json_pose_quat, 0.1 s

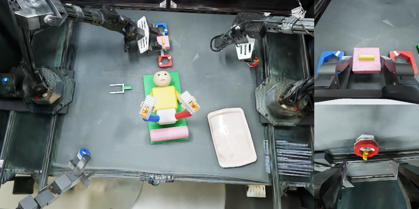R 181 -343 69, -4 -49 -87, 100 -9 1, 61. L 238 19 34, 11 -70 -71, -99 -16 0, 53. Camera -292 25 909, 28 0 -96, 5 -100 1
{"right": {"position": [0.181, -0.343, 0.069], "rotation": [0.173, 0.715, 0.652, -0.183], "gripper": 0.061}, "left": {"position": [0.238, 0.019, 0.034], "rotation": [0.246, 0.702, -0.601, 0.292], "gripper": 0.053}}

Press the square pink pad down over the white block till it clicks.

{"right": {"position": [0.178, -0.347, 0.065], "rotation": [0.174, 0.711, 0.652, -0.196], "gripper": 0.062}, "left": {"position": [0.238, 0.023, 0.025], "rotation": [0.247, 0.711, -0.596, 0.279], "gripper": 0.012}}
